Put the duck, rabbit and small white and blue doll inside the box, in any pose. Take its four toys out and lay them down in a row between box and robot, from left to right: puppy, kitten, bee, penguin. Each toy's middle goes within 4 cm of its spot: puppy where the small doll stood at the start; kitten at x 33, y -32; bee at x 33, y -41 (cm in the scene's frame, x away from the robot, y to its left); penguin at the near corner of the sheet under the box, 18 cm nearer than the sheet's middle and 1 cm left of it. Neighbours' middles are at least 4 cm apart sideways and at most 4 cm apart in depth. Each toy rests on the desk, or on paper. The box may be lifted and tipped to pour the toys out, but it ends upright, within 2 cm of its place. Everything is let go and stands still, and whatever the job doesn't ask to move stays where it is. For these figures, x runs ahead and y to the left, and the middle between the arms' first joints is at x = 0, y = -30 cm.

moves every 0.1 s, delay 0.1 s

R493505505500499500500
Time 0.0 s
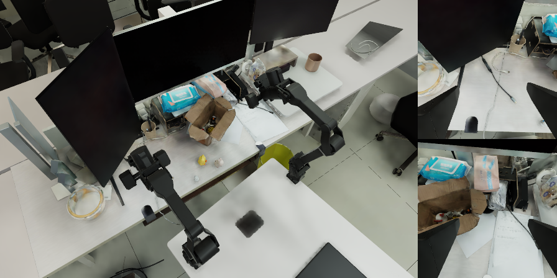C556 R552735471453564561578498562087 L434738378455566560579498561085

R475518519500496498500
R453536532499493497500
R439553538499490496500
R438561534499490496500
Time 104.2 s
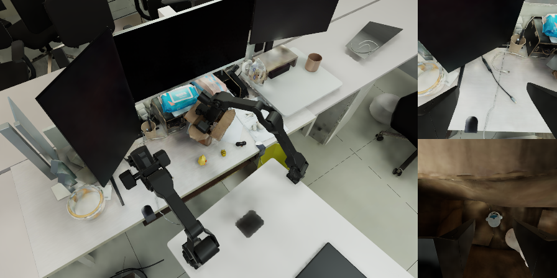C556 R495794468466594509550510586042 L434739378455566560579498561085

hold
hold
hold
R503487499501498500500
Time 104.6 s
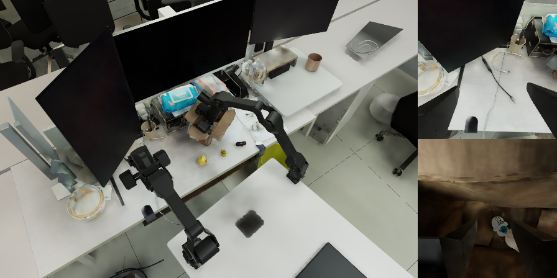C556 R495793468466594509550510586042 L434739378455566560579498561085

R506472499501496500500
R511459500503490499500
R514455500505485499500
R520457501506483498500
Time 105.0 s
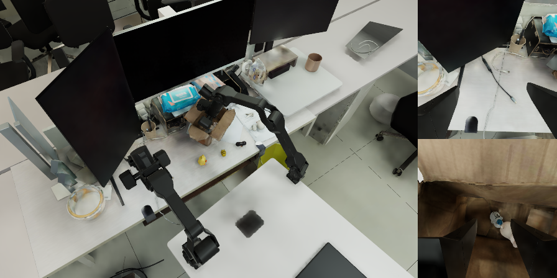C556 R498782468466594508541507591042 L434739378455566560579498561085

R523459502506483498500
R528461503506483498518
R530463504507483498518
R536466505507484497523
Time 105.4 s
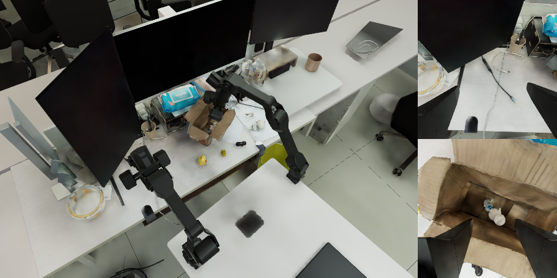C556 R507766469467594507518499598058 L434739378455566560579498561085

R539467505508484497513
R524480503505490498508
R508494501502497500500
hold
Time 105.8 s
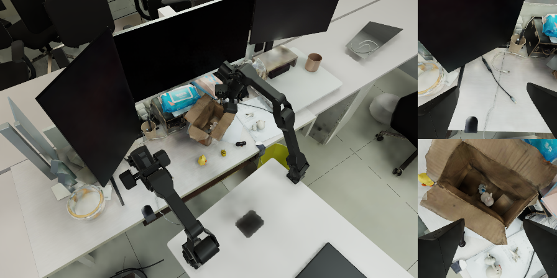C556 R519756470468594509501491600076 L434739378455566560579498561085

hold
hold
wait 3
R503502502500499499500
R511509509501497497500
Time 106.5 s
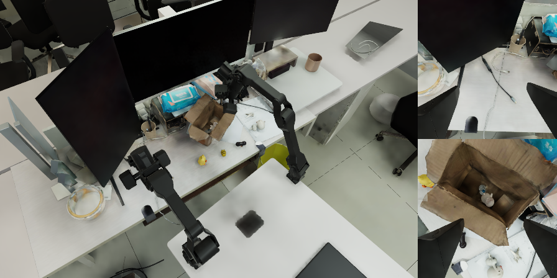C556 R519756470468594509501491600076 L434739378455566560579498561085

R523518516502495494500
R535529522503492490500
R546535524503489488500
R555539522502487488500
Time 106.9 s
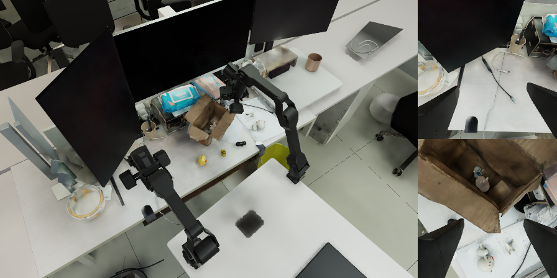C556 R532766478478597509489489599076 L434739378455566560579498561085

R561543517500487487500
R562543510499487488500
R561540503498486489500
R557536498497487490500
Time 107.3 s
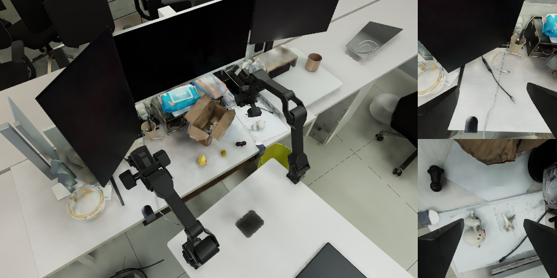C556 R553781482491599505472493596076 L434739378455566560579498561085

R548530494497488492500
R536523493497491494500
R522514495498495497500
R509505497
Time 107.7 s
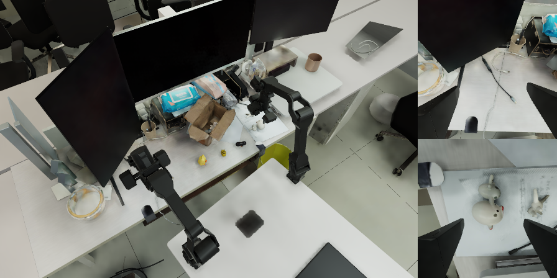C556 R572792479501600499457501590076 L434739378455566560579498561085

R502501499
hold
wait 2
R500506500
R500512500
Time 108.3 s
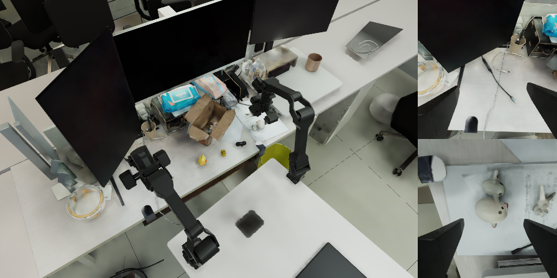C556 R572792479500600499457501590076 L434739378455566560579498561085

R500515501
R500514500
R500514500
R500514500
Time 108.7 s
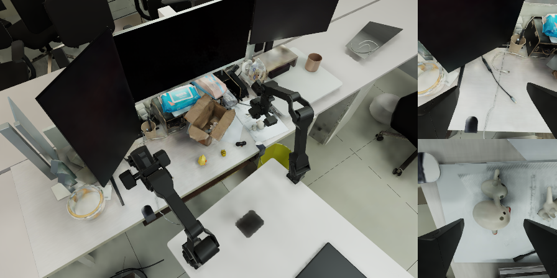C556 R572798479500600499457501590076 L434739378455566560579498561085

R500515501
R501514500
R501512500
R500509500
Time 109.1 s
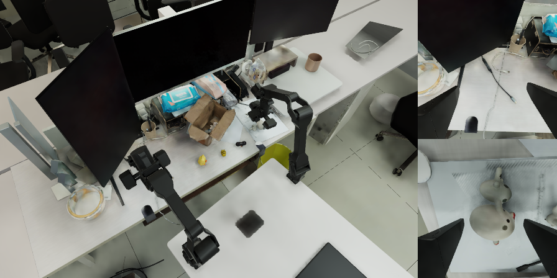C556 R573803479500600499457501590076 L434739378455566560579498561085

R499506500
R500505499
R500502500500499500495
R500501500500499499495
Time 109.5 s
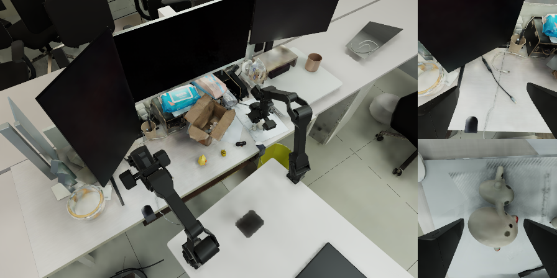C556 R573806479500600499457501590074 L434739378455566560579498561085

R499500500500500500490
R500500500500500500490
R500500500500500500490
R500500500500500500490
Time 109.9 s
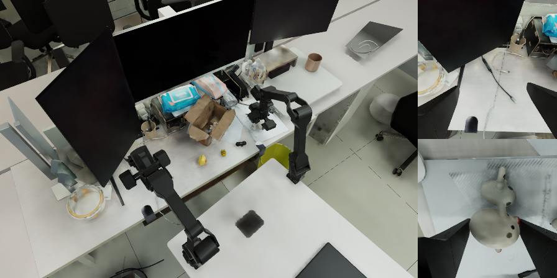C556 R572806479501600499456501590058 L434739378455566560579498561085

R500500500500500500495
R500500500500500500490
R500500500500500500490
R500500500500500500495
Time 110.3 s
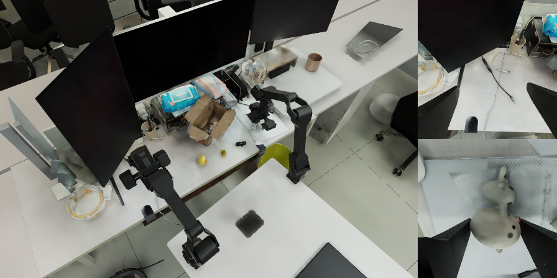C556 R572806479501600499457501590056 L434739378455566560579498561085

R500500501500500500490
R500500500500500500495
R500499500500500500495
R498486497501500501495
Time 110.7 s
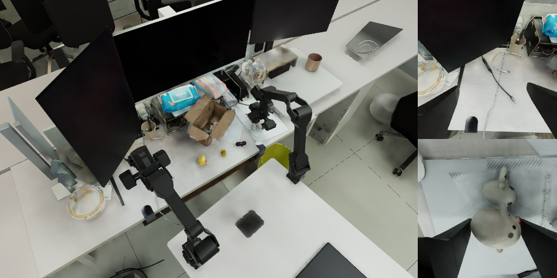C556 R572806479501600499457501590056 L434739378455566560579498561085

R497471495503500502505
R491459488507499504500
R487456481509498505500
R484457475509498505500
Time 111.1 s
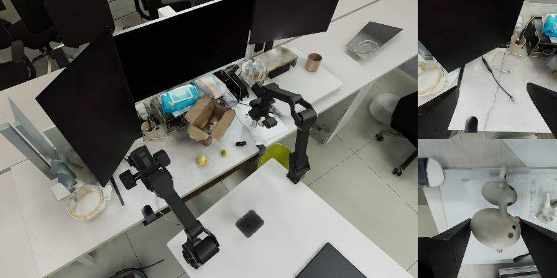C556 R569792475496600507455492589056 L434739378455566560579498561085

R482460471508499504500
R481463468507499503500
R480464467506499503500
R479465467506499503500
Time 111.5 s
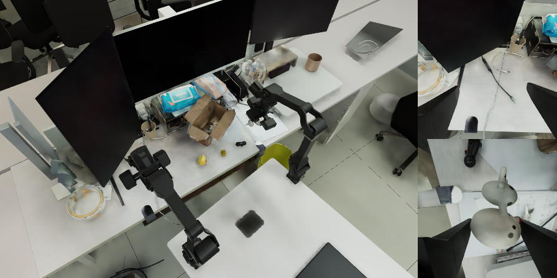C556 R563778464492598516454482587056 L434739378455566560579498561085

R479467465506499503500
R488481479504500502500
R496493493
hold
